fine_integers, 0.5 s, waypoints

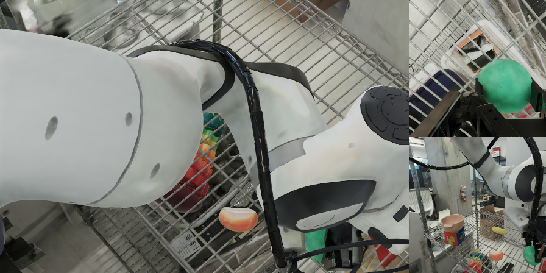R 700 -181 45, 0 0 -100, 67 74 0, 54. Camera 374 -280 842, 33 38 -86, 75 -66 0
69976,-18078,4496,-11347,-29267,10,5389

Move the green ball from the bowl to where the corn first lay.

70181,-18165,4395,-11354,-29242,37,1364
